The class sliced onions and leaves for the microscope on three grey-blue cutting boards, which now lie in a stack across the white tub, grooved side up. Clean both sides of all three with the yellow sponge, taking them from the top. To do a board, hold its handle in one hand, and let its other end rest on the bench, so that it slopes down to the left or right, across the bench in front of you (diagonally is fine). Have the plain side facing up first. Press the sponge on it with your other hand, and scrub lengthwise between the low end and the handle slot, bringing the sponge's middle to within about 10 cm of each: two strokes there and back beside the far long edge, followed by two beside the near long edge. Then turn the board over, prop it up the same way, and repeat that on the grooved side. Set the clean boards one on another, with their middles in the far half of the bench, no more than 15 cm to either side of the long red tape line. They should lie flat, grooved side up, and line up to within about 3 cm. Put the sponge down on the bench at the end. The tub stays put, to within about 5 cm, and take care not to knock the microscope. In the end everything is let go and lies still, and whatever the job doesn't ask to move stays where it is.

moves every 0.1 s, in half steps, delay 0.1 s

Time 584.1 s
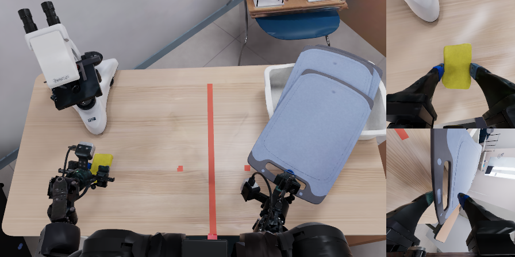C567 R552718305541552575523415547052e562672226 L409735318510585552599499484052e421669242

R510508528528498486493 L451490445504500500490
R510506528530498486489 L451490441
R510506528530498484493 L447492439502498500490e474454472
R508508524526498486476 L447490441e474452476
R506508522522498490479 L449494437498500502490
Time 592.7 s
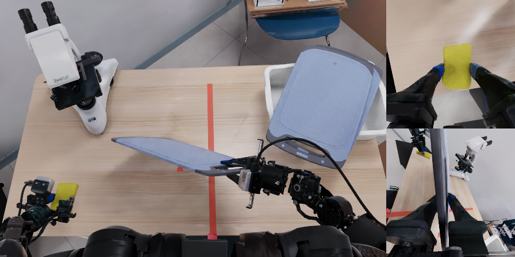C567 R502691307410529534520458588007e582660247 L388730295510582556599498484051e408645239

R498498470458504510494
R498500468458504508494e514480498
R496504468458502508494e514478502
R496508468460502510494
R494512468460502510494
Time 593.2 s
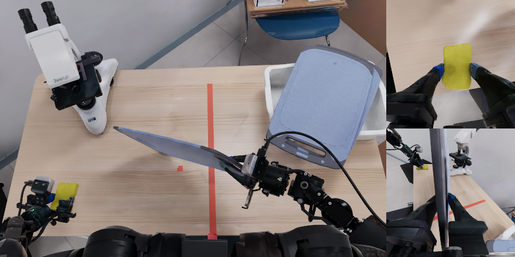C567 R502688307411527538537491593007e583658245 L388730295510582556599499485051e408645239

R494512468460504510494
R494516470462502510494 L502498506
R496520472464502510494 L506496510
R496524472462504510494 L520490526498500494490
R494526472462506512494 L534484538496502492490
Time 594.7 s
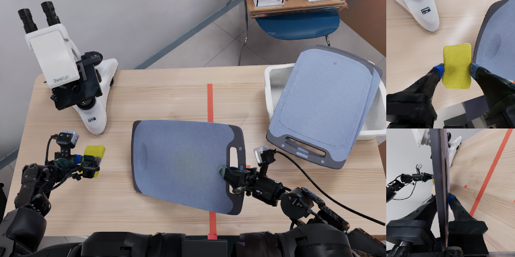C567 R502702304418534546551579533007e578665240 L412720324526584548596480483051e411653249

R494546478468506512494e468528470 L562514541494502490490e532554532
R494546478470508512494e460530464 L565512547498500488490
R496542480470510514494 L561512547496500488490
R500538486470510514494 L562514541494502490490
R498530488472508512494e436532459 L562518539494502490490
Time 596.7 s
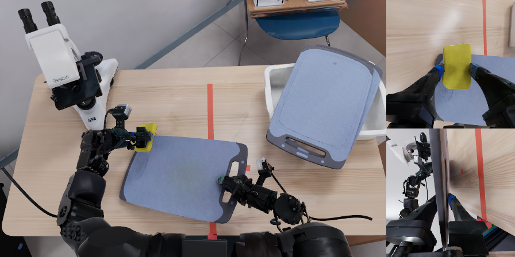C567 R501715301420539545537592487007e549678226 L446731343543582538590460485051e429669270

L504504498
L504502498
L504502498
L504504498
L504504498
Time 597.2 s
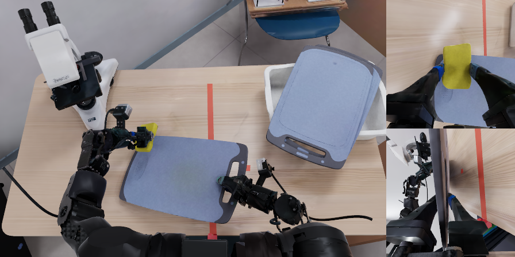C567 R501715301419539545537592487007e548678226 L446731343543582538590460485051e429669270

hold
hold
hold
L502522480496494498490
L508544460492486498490
L508540460492488500490
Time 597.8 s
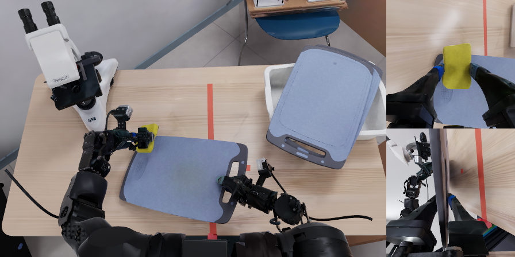C567 R501715301419539545537592487007e548678226 L446735340541583538591460489051e430670269

L514534476
L518534494
L540516488502506498490
L558488479502512496490
L572478475504516494490
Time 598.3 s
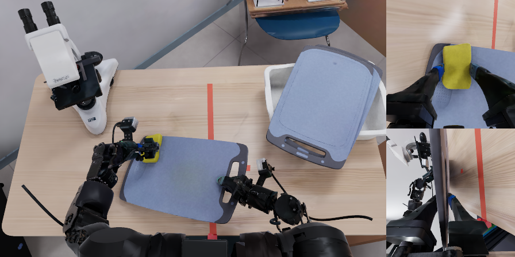C567 R501715301420539545537592487007e548678226 L450740337540583540591460490051e431673266

L574478469502516494490
L574478465502518496490
L578476465502520496490
L578476465502520496490
L578476465502518496490
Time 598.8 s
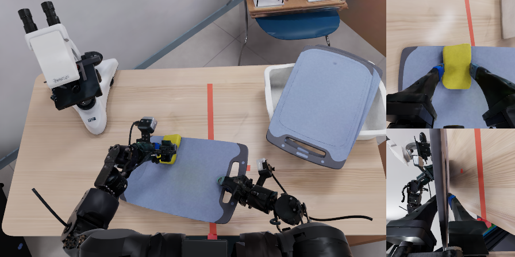C567 R501715301420539545537592487007e548678226 L466732334547579539589459477051e430674261

L578476465502518496490
L580474465502520494490
L580474465502520494490
L580474465502518496490
L580474465502518496490e524516496
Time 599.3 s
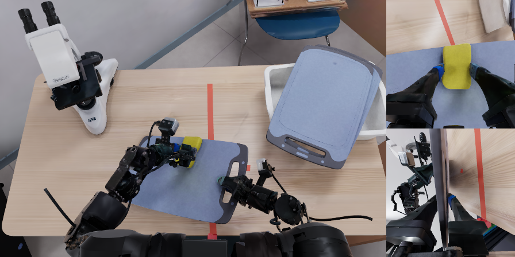C567 R501715301420539545537592486007e548678226 L482725329553577537584460464051e432676260

L580472465502520496490e526516498
L578472465502518494490
L522498482498506496490
L470522498492494498490
L448532507490488502490
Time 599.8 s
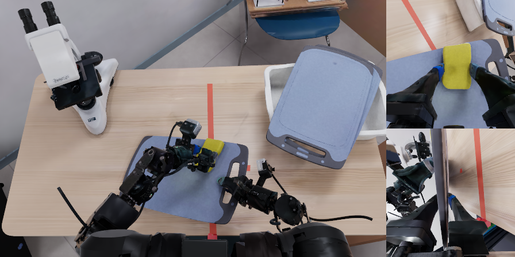C567 R501715301420540545537592486007e548678226 L496719325559573534578458454051e436678260

L432538511492486506490
L430540511490486506490
L422544513488484506490
L420544513490484506490
L418546513490484508490
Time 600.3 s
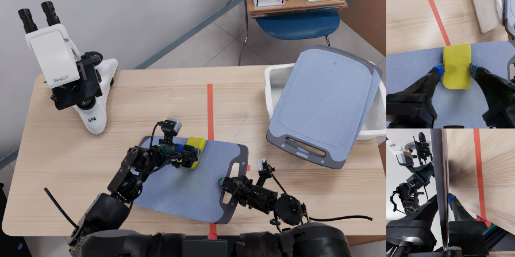C567 R501715301420540545537592486007e548678226 L482725329555575536583456465051e433677259

L420546513488484508490
L420546513488482506490
L418546511488482508490
L418546507488484508490
L416548507488484508490
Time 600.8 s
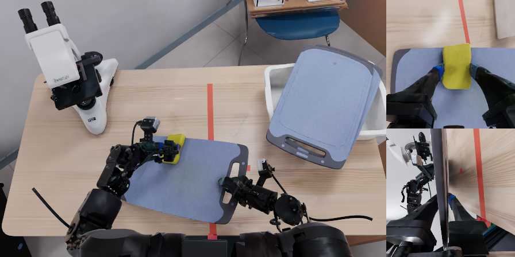C567 R501715301420540545537592486007e548678226 L466733335549578539587456478051e432675261

L416548507486482508490
L418548505486482508490
L476522490492496504490
L532496476498508502490
L554486471500514498490
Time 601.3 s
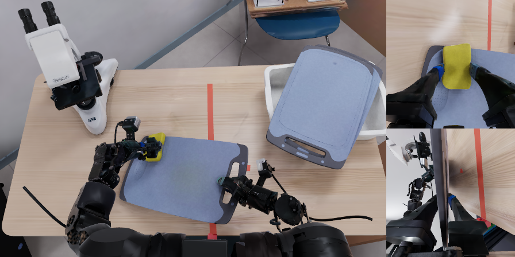C567 R501715301420539545537592487007e548678226 L453738337541582540591460488051e432674265

L564480469502516496490
L570478467500516496490
L576476465502518496490
L578476465502520496490e512514480
L578476465502520496490e516514482
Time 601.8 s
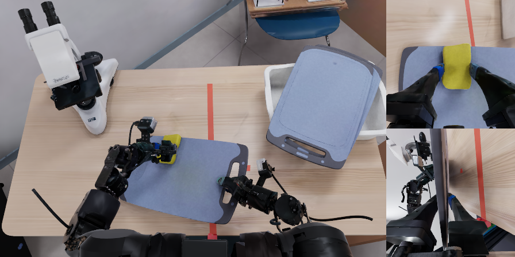C567 R501715301420539545537592486007e548678226 L466732334546580539589460477051e431675260

L580474467502518494490
L580474467502518494490
L580474465502518494490
L580474465502518494490
L578474465502518496490
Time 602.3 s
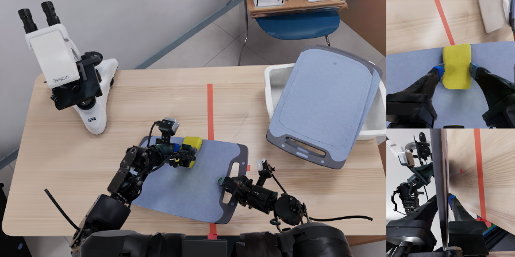C567 R501715301420539545537592486007e548678226 L484724329553576537584459463051e435678258

L578474465502520496490
L578472465502520496490
L526496482498508498490
L474520498492496498490
L450532507492490502490
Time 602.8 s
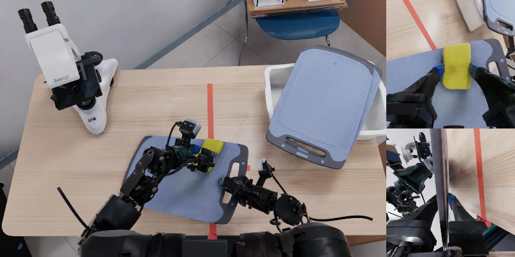C567 R501715301420539545537592486007e548678226 L496719325559573534578458454051e437679259

L432540511490486506490
L428542511490484506490
L420546511488482506490
L420548509488484506490
L420548509488484506490
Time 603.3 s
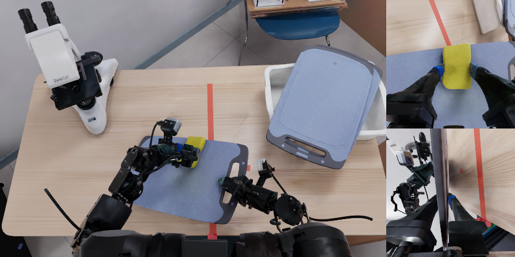C567 R501715301420539545537592486007e548678226 L482725330555575537583456465051e434678259

L420546511488484508490
L420546511488484508490
L418546511488484508490
L418546509488482508490
L416548509488482508490
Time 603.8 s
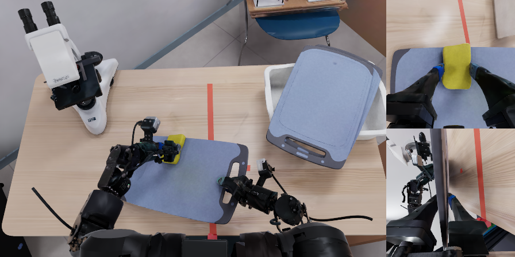C567 R501715301420539545537592486007e548678226 L466733335549578539587456478051e433676261

L422546505486484506490
L430542503486486506490
L448536499490488506490
L454498489492494504490
L454462479494498502490
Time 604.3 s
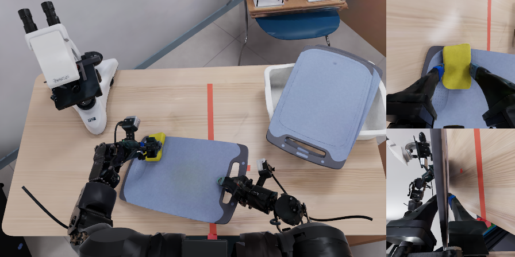C567 R501715301420539545537592486007e548678226 L451739338542581540590458490051e433674265

L464466482
L482480496
L502494498
hold
hold
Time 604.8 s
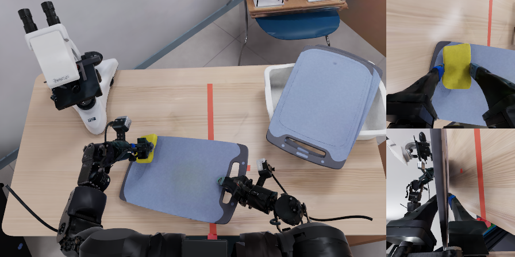C567 R501715301420539545537592487007e548678226 L446735335541583538591459491051e428673261

hold
L492494470
L483488442
L477488430
L479494430
L481500430
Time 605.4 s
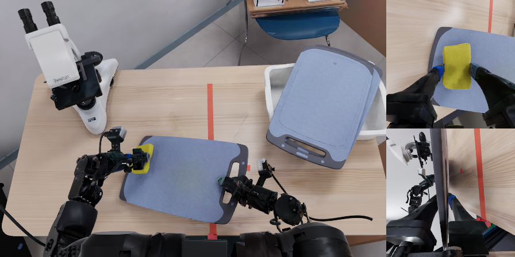C567 R501715301420539545537592487007e548678226 L443733323542583538590458491051e423670251

L481506432
L483512434
L483516434
L481520432
L495530456e510506472
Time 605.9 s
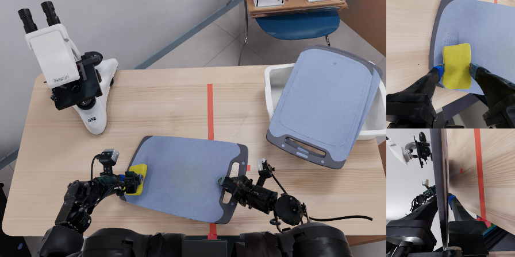C567 R501715301420539545537592486007e548678226 L438736307541583538591459492051e419666239

L510540482e524524492
L540514490502504498490
L560486483504512498490
L578472475506518494490
L580472469504518494490
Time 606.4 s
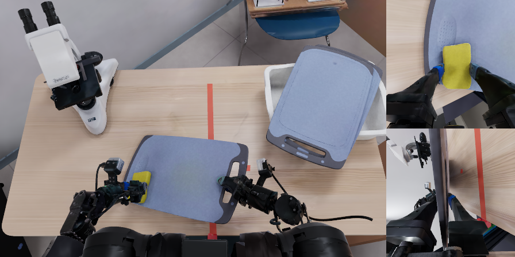C567 R501715301420539545537592487007e548678226 L445736304542581540591460486051e421667235

L578474465502518496490
L580472465502518496490
L580472465502520494490
L580472465502520494490
L578474465502518494490
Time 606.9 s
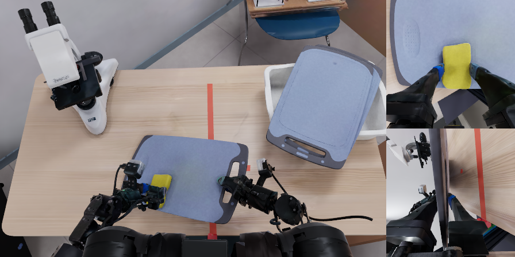C567 R501715301420539545537592487007e548678226 L461729300548579539588461472051e421666231

L580474465502518494490
L582472465502518494490
L582472465502518492490
L580470463500520492490
L580472463500520494490
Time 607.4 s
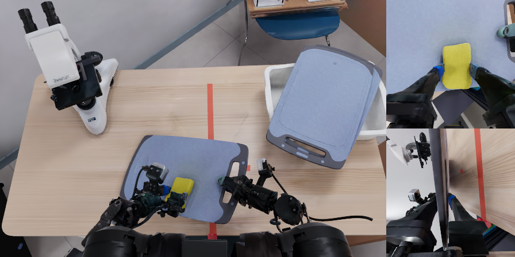C567 R501715301420539545537592487007e548678226 L476722296553576537583461461051e423667230

L580470467502518494490
L528494482498506494490
L474518498492496496490
L436536511490488504490
L422544515490484510490
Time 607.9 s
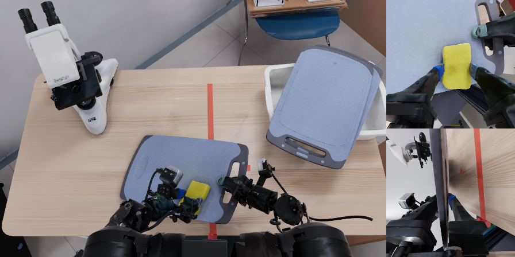C567 R501715301420539545537592487007e548678226 L484719293560573534578456456051e424668230

L420546513490484508490
L420546513490484508490
L420546513490484508490
L420546513488484508490
L420544513490484510490
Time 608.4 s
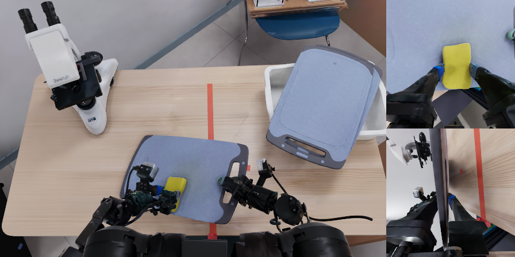C567 R501715301420539545537592487007e548678226 L468726298554575538584455469051e422666231

L416546513490484510490
L420546511488486508490
L418546513488484510490
L418546511488484510490
L420546507488484508490
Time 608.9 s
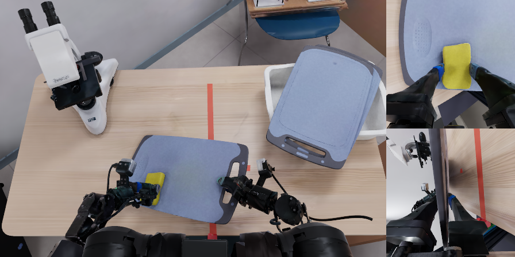C567 R501715301420539545537592487007e548678226 L451734304547579540588456482051e421667234

L420544507488484506490
L474520492492496504490
L530494478496508504490
L566478469502518500490
L578472467502520496490e508498472
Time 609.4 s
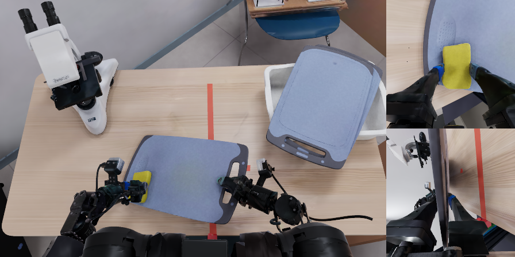C567 R501715301420539545537592486007e548678226 L445736305542582540591461486051e421667235

L580474465502518494490e510500474
L580474465502518492490
L580474463502518494490
L582474463502518494490
L584472463502520492490
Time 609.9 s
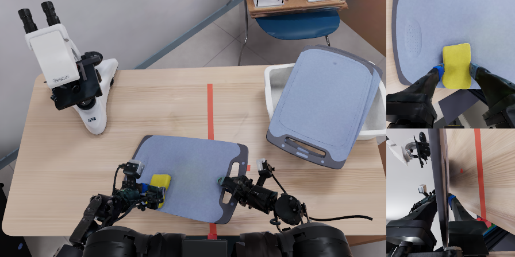C567 R501715301420539545537592486007e548678226 L460729301547579539588461474051e422666231

L582472465502520494490
L580472465502518494490
L580472465500518494490
L580472463500518494490
L582470465502520494490
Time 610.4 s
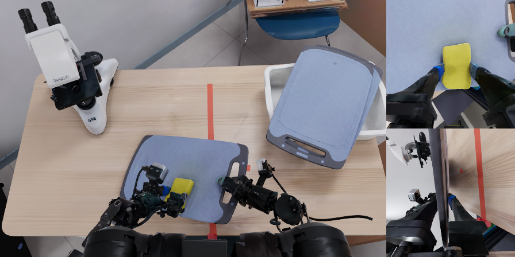C567 R501715301420539545537592486007e548678226 L476722296553576537584461461051e424667229

L582470465502520492490
L528494482496508494490
L472520498492494498490
L436536511492486504490
L422544515490484508490
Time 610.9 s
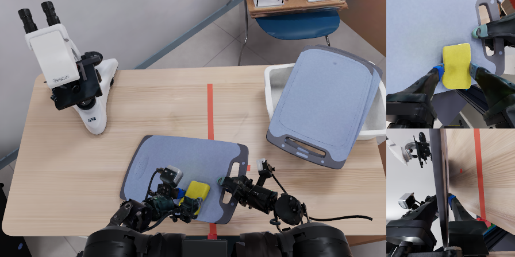C567 R501715301420539545538592486007e548678226 L483719294559573535579456457051e425669229

L420546513488486508490
L420546513490486508490
L418546515490484510490
L420546513490484508490
L420544513490484508490
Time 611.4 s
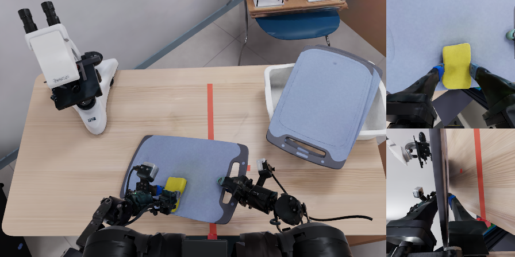C567 R501715301420539545538592486007e548678226 L468726298554575537584456469051e423667230

L418546513488484510490
L418546513488484510490
L418546511488484508490
L418546509488484508490
L418546509488484510490
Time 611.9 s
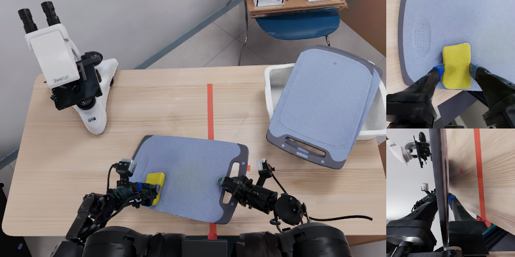C567 R501715301420539545538592486007e548678226 L452734304548578540588456482051e422667233

L420546507486484508490
L438508503490490506490
L454470499492496506490
L462462496
L468470502
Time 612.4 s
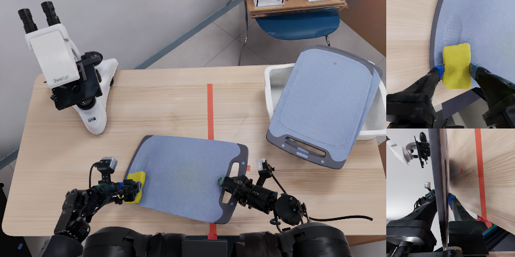C567 R501715301419539545537592486007e548678226 L437736305541583538591459493051e420666236

L472484496e498496492
L476488494e502500492
L480490500
L484494498
L488494498
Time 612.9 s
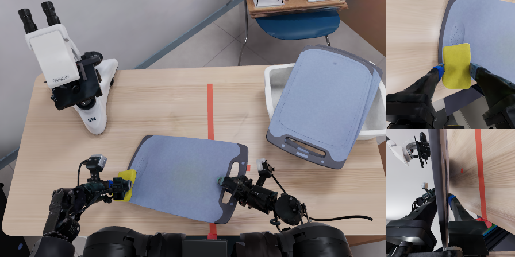C567 R501715301419539545537592486007e548678226 L432732305541583538591459492051e418664235

L486494498
L486492498
L484492498
L488494500e504504498
L494498500e506508498
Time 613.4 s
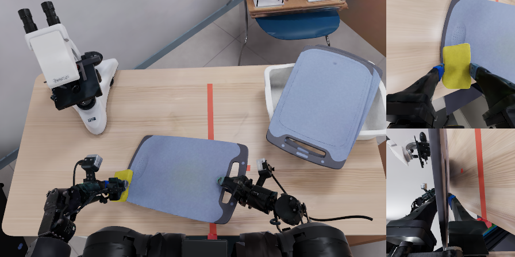C567 R501715301419539545537592486007e548678226 L429730304541583538591459492051e417663234

hold
hold
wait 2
R500494500506498498494 L486500496502502504490
R500488500512494496494 L474500494504502506490
R502474502524490492494 L450502489508500512490
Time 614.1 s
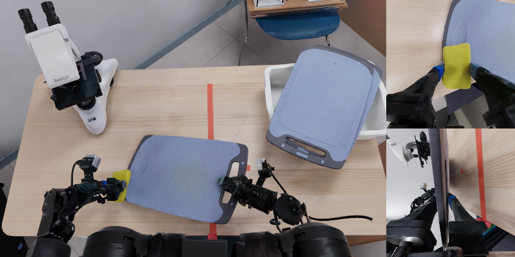C567 R501715301419539545538592489007e548678226 L428730304540583538591460491051e418663234

R502462500534486490494 L432500487510500518490
R500452502538484488494e504496492 L422500481510500522490
R500450502540482488494e502496494 L422500483510500522490
R502450504540482488494 L424500481510500520490
R502450504540484488494 L424500483512500520490
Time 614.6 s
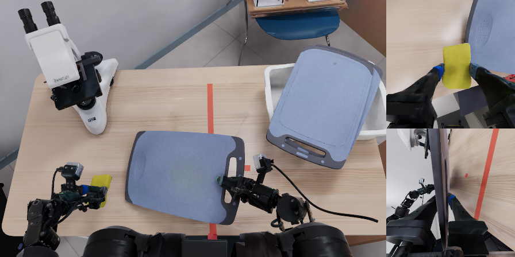C567 R500707300417536543547586518007e550677225 L411730301527585546596476487051e416659231

R504452506540484488494 L422500481512500520490e484474500
R504454508542484490494 L422500481510500520490e482472506
R504458508542486490494 L426502479506502520490
R504460508542486490494 L434504479508500518490
R506462510542486490494 L452502487506500512490
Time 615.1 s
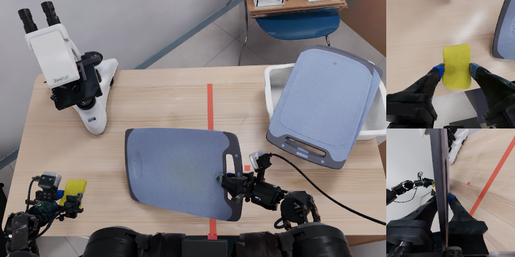C567 R500699300414533540550570551007e553676225 L393729297513583555599494485051e414655231

R506464510542486488494e540490514 L472500492504500508490e488484510
R504464510542486488494e548488517 L488498500e486480512
R502466506540484488494 L494498500
R498468504540482490494
R500470506540482490494
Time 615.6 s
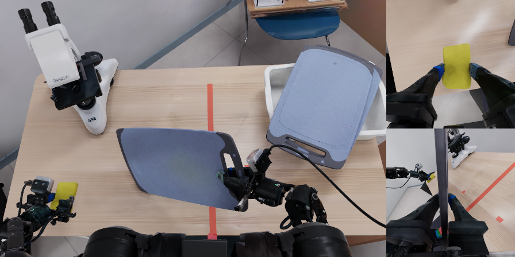C567 R501693300412530537547540579007e562673228 L388730295510582557599499484051e412652233

R504472508540484490494e544484525
R504474508540484490494e560474531 Le490484510
R500480504538484490494 Le490482512
R498482504536484490494 L500502496
R500488506536484490494e538480530
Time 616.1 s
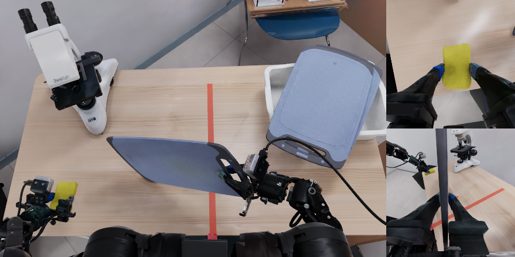C567 R501691301410529533537510592007e569670232 L388729296510582557599499484051e411651234

R502490508538484490494e534480530
R502496508536484492494
R502500508536486490493
R502502508536486492493 Le492486512
R504506508536486492493e530478534 Le492486512
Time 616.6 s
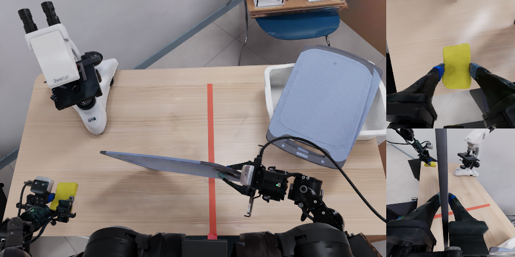C567 R501691301408529527521477595007e574668238 L388729295510582557599499485051e411651234

R504510510536486492494e534472540
R504514508538486488494
R502516508536486490494 L504498508500500498490
R500516508536486492494 L508496512
R500518510536484494494e506494528 L522488528498500494490
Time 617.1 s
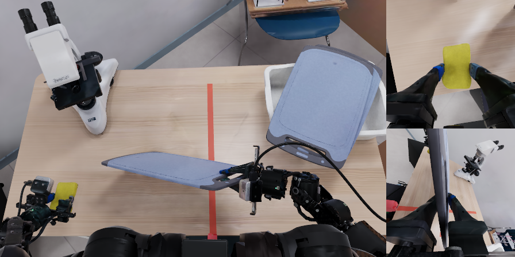C567 R502696301408533523502447585007e579664244 L388729296510582556599499484051e410649235

R500520510536484494494e504496528 L534482542496500492490e490484520
R502524508536484492494 L543476558496502492490e490488524
R500528508536486492494 L545478555494504490490
R500532508534486492494 L549476557496502488490
R500534506534484492494 L547474559498502490490
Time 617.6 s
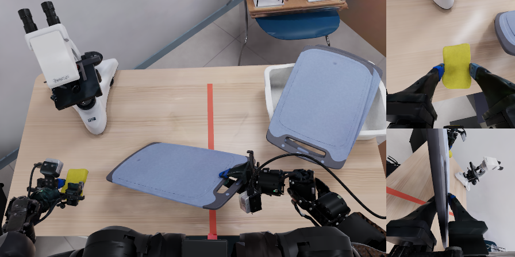C567 R502704302409536519483424562007e578665248 L397725306516584552598491484051e409649239

R500534506534484490494 L549476559498502490490
R500536506534486490494 L551478559496500488490
R500534506532486490494 L553480557496500488490
R502532506532486490494 L553482557498500488490
R500524506530486490494 L559496549496502488490
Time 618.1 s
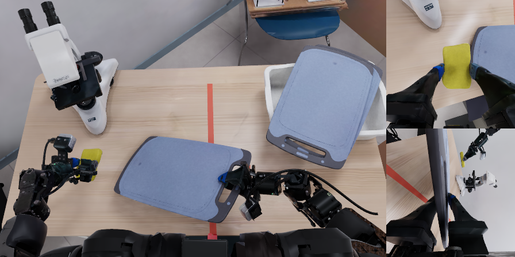C567 R502712303410540517467411531007e576667251 L408720320523585548597483484051e411654245

R500520504526488492494 L565506545496502488490
R500510504516494496494 L564514541496500488490
R500504504506498498494 L564516539494500488490
L562516537494500490490
L564514539494502490490
